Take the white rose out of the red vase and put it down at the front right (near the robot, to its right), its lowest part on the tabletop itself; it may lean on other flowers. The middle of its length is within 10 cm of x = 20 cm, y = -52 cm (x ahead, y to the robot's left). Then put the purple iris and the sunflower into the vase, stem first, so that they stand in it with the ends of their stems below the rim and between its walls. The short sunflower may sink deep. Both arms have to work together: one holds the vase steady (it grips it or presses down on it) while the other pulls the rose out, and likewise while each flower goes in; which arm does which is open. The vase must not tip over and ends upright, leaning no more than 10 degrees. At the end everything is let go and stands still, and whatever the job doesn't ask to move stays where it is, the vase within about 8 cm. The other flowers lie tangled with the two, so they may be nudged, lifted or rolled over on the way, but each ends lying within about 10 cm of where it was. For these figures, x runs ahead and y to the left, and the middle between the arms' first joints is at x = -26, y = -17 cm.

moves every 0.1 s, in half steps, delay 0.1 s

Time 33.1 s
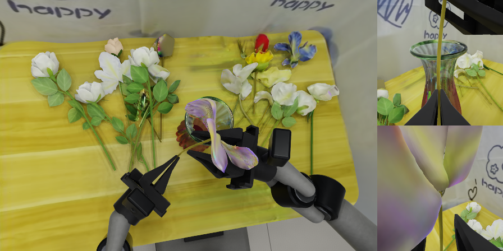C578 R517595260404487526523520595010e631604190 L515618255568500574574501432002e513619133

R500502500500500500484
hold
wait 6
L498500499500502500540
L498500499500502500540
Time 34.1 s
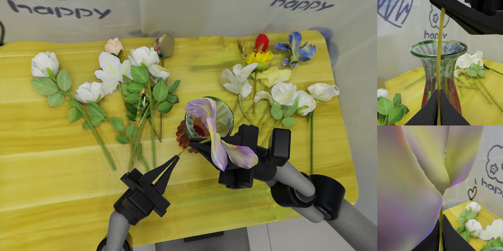C578 R517595260404487526524520595003e631604191 L515618255568500574574501432010e513619133

R502468501504500498498 L505508504500502500540
R502436501506498495498 L509522507500500500540
R500426503508498493498 L511524509498500499536
R502428507508500493498 L508524509497500500523
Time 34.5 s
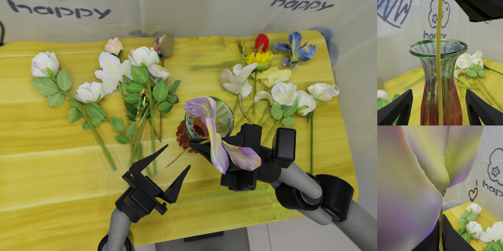C578 R516586260404489525523516596003e632602193 L516621256569500573573500431073e513619134

R505432506506502492498 L506524512499498502508
R506436505508500493498 L506522512
R504428505509500495498 L509520515
R504430505506500492498 L511518516
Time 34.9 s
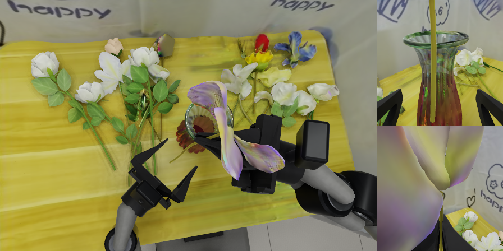C578 R517575261403493524524512596003e633596199 L518624258568500573573500432080e514619135

R502432504506500492498 L511516516
R507426508509500492498e512452540 L514516521
R509430512507500491498e514444541 L519514528
R510446510509500495498 L515508519e495500513
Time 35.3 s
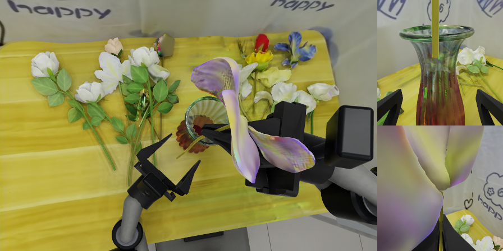C578 R517562262403497524524507597003e634590205 L522627262569500573573500431080e514619138

R521472522511500493498 L516504522e494500518
R534496531509500489498 L523506528
R531498532506502489498 L521504522
R524498524506500492498 L514500524
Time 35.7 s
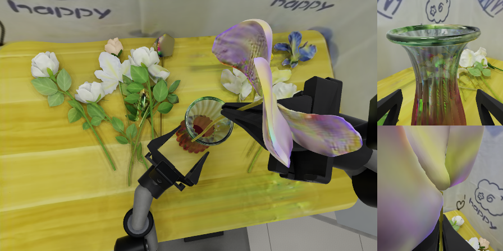C578 R522558268403501526526499597003e637584208 L526627266569500573573500431080e514620142

R519506518503496492498e519472505 L518502526
R525506527505500494498e522470504 L522504527
R516496518 L511502516
R509494507 L507504513
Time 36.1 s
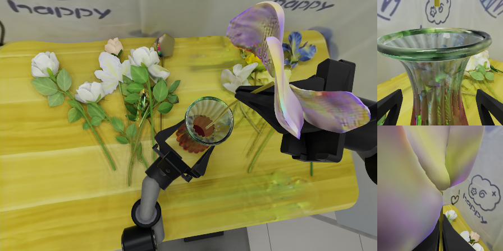C578 R525560271403504524524497597003e640580209 L529627270568500573573501432080e514620145

R508494506501498498498 L510504513
R509496507 L512502514
R508494506 L507502513
R505496504 L506506512
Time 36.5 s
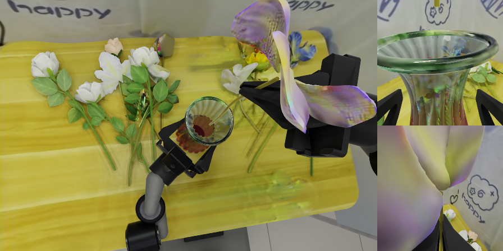C578 R526560272403505523523496597003e641579209 L531627272568500573573501432080e514620147

R506496505503500500498 L507506511
R506496505 L507504511
R506494505 L505502509
R506494505e509486502 L504504505
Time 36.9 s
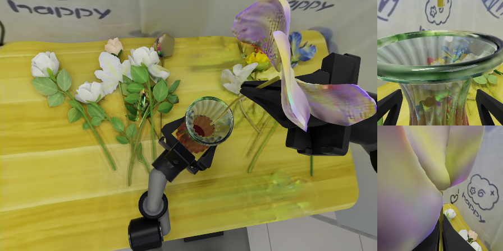C578 R527560273403505523523496597003e641578209 L532627274568500573573501432080e515620148

R505494504e509486502 L502504504
R504496501 L500506503
R501496498 L500506503
R501496498 L500504503
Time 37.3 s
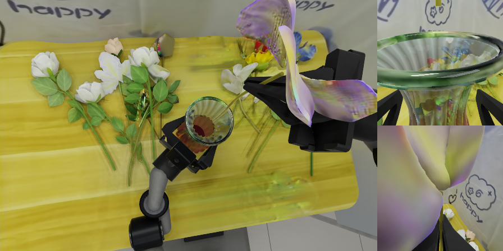C578 R527560273403505524523495597003e642577209 L532627274568500573573501432080e515620148

R501496498 L500504503
hold
hold
hold
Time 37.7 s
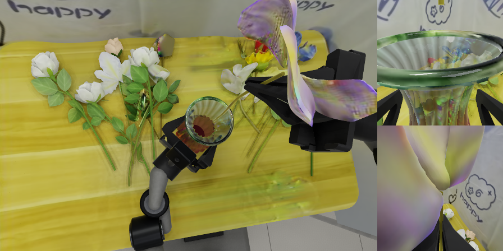C578 R528560273403505524523495597003e642577209 L532628274568500573573501432080e515620149

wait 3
R500500500501500498505 L500500500500500500495
L500500500500500500495
L500500500500500500490
L500500500500500500490
